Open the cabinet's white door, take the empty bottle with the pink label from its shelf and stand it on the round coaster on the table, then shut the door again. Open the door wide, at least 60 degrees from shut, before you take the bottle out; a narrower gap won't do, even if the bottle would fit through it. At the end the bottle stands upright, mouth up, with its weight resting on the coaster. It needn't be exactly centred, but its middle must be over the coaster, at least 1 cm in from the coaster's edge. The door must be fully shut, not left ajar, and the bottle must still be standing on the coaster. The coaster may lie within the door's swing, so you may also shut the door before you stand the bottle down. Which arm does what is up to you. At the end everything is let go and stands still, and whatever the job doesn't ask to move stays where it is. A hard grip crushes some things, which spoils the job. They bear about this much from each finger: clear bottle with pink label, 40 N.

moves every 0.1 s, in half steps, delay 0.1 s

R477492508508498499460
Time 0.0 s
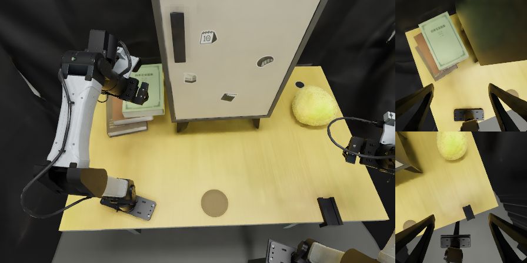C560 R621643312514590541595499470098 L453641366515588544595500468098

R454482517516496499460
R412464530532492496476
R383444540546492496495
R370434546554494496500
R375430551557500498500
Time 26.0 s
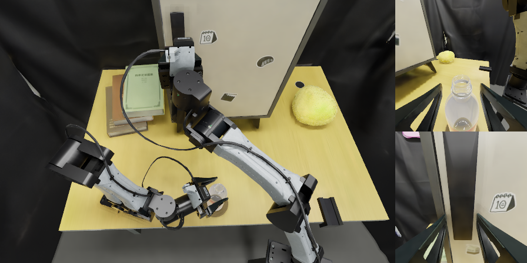C560 R493596366491488599600500509054 L524673299590502543543501410068

R506502497498506500500 L500484500499498494500
R502502479 L493476497499498494500
R501500461 L485468495
R505496426 L471454485
R515474395 L460454479503500506500
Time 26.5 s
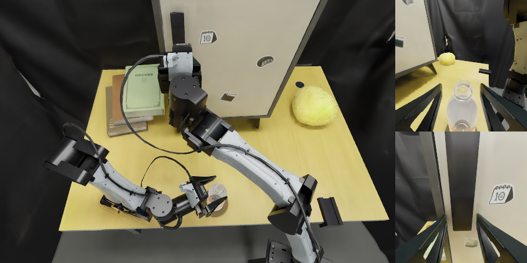C560 R492601364494492599600497506054 L523669298590498544544497410068

R525452392508500511500 L460462481506498511500
R531440403511502514500 L463476487509496517500
R530450444509504515500 L480506493512494520500
R524470477506506509500 L492520499512494520500
R516484497503504506500 L500522502511496518500
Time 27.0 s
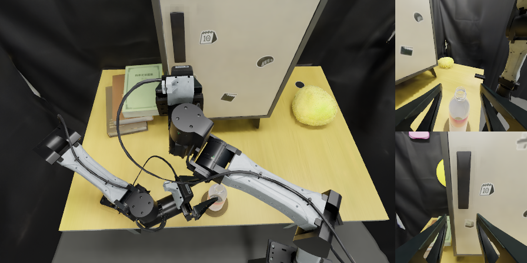C560 R493598347492490599600498508054 L515658295590495543542492410068

R510492500 L502514500508498513500
R506494499 L504506497505500507500
R506492499 L504504497503500506500
R506490499
R506490499
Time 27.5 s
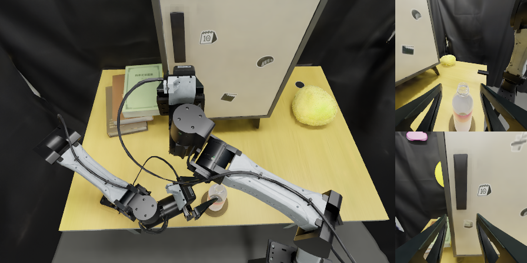C560 R494597346494490599600500506054 L515661295590500544544499410068

R506492499
R506492499
R504492497
R504494497
hold
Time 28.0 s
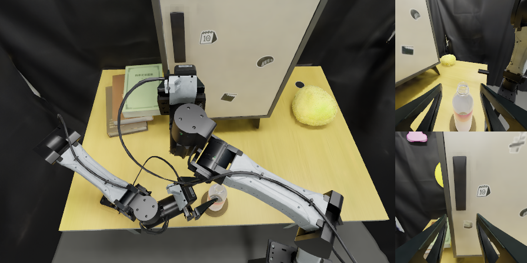C560 R495596346494489599600500506054 L515661295590501544544501410068

hold
hold
hold
hold
hold
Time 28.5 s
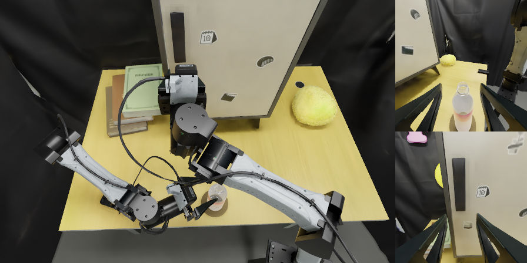C560 R495596346494489599600501506054 L515661295590501544544501410068

hold
hold
hold
hold
hold
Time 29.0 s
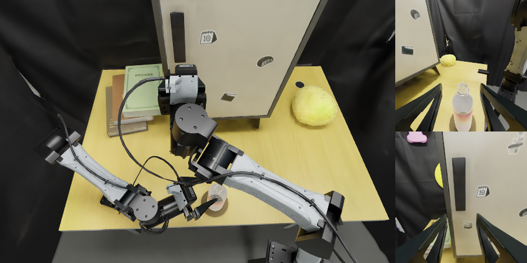C560 R495596346494489599600501506054 L515661295590501544544501410068

hold
hold
hold
hold
hold
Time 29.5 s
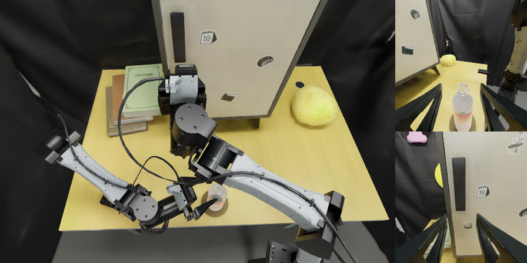C560 R495596346494489599600501506054 L515661295590501544544501410068

done
